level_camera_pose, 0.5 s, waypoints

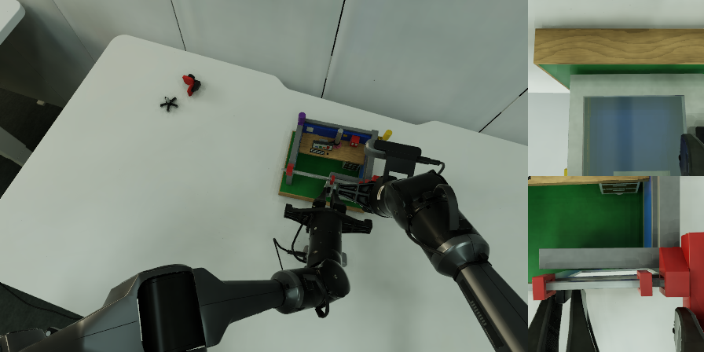R 208 608 217, 8 94 33, 97 0 -23, 11. L 131 660 242, 18 51 84, -98 2 20, 12. Camera 733, 0 92 40, 100 0 0
R552652304508594533597500477011 L533665311518551584402502520012

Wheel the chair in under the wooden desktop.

R552651304508594534597500477022 L532665310518551584402501521026
